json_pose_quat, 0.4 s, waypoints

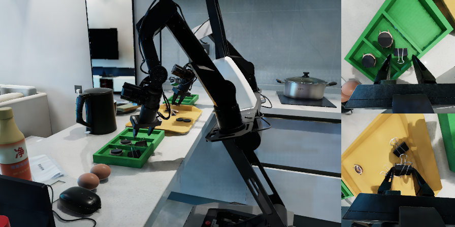R 332 -124 55, 39 12 -91, -39 -88 -28, 42. L 269 387 59, 39 -25 -88, -60 -80 -5, 49. Camera -152 1132 389, 37 -89 -28, -92 -38 0
{"right": {"position": [0.332, -0.124, 0.055], "rotation": [0.107, -0.952, 0.226, -0.179], "gripper": 0.042}, "left": {"position": [0.269, 0.387, 0.059], "rotation": [0.055, 0.918, -0.314, 0.234], "gripper": 0.049}}

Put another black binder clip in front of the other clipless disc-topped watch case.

{"right": {"position": [0.335, -0.205, 0.066], "rotation": [0.075, -0.967, 0.144, -0.195], "gripper": 0.030}, "left": {"position": [0.308, 0.289, 0.060], "rotation": [0.041, 0.905, -0.378, 0.188], "gripper": 0.048}}
